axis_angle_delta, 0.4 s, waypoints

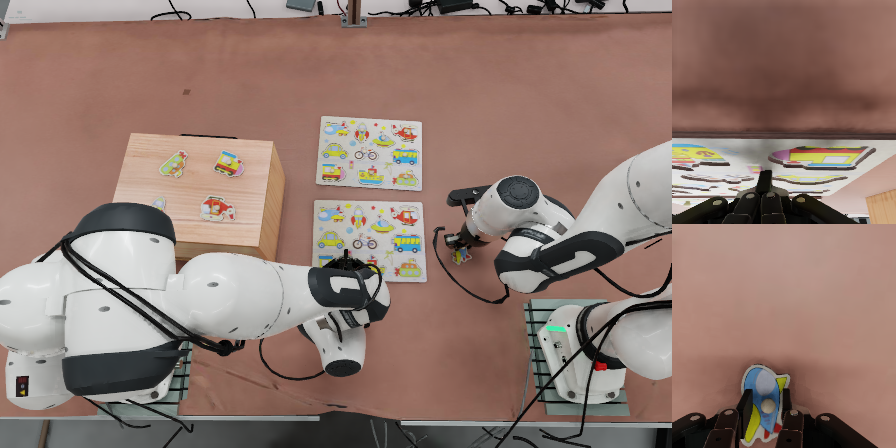R 224 -274 16, 0 1 -100, 13 -99 -1, 29. L 202 32 20, 78 -2 -62, 2 100 -1, 0. Camera -52 39 1041, 31 2 -95, 0 -100 -2

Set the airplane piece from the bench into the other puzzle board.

right position: -0.1 0.0 0.0; rotation: -0.68 0.73 -0.03 0.3; gripper: 0.0
left position: -0.3 0.0 -2.8; rotation: 0.43 0.90 0.04 2.3; gripper: 0.0
